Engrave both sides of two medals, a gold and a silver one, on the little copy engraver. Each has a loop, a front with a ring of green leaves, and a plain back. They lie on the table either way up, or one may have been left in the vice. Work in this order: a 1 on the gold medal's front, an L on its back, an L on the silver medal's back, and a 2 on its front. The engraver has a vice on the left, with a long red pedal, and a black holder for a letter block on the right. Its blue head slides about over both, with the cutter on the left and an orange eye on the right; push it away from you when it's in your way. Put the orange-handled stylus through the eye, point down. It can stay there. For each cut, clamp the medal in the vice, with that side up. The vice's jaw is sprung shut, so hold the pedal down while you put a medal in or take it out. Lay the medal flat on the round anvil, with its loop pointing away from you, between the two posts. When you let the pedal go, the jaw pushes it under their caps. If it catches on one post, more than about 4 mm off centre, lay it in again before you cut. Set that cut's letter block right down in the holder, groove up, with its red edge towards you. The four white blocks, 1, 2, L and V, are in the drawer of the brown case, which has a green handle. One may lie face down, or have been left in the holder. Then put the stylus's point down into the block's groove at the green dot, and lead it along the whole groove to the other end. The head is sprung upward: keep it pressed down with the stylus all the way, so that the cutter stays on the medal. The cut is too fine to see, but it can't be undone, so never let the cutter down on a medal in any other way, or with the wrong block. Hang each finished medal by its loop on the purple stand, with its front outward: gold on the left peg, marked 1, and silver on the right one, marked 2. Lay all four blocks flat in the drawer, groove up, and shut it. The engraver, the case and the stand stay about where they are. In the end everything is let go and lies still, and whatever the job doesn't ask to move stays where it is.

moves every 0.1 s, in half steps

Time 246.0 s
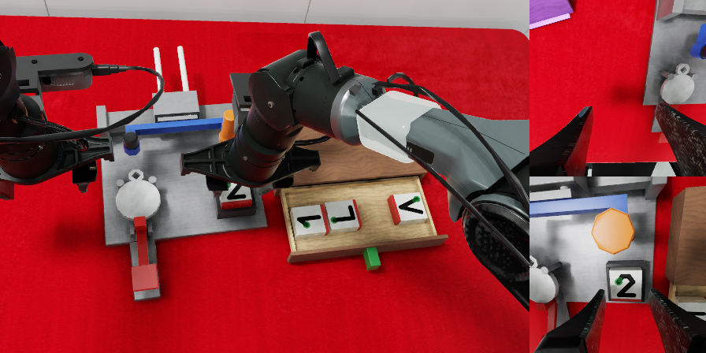C560 R512659332487599509598511516052 L456649323499600507598499520073

R461456466519514534500
R452462461522514540500
R444468456522516544460
R440470454522516544460
R437474451519516546463
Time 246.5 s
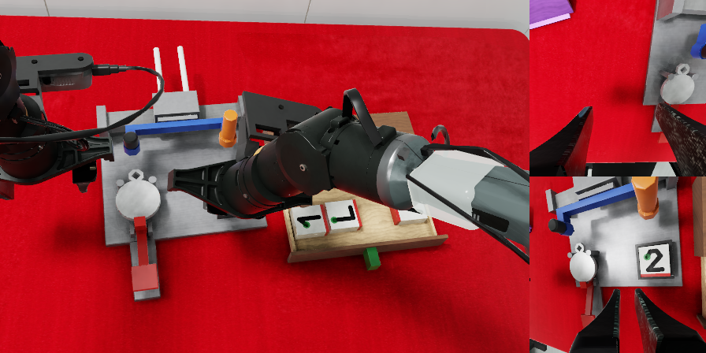C560 R504652322464590525593535509009 L456649323499600507598499520073

R435476447519514546482
R433480445517514548500 L524500504500502500500
R431482443517514548500 L546502507500504502500
R450484461512510535500 L544500506
R455498463511508529500 L560502506
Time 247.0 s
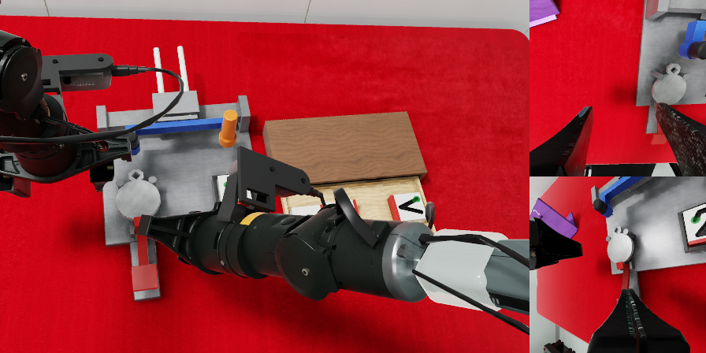C560 R493651310444574538581558507000 L462649325499600507598500518073

R454512461509508527500 L573504509
R454522457510506525500 L577506512500500498500
R465536466508504517500 L575514512502500496500
R476540479509504509500 L565518511
R483540486508502503500 L559520512
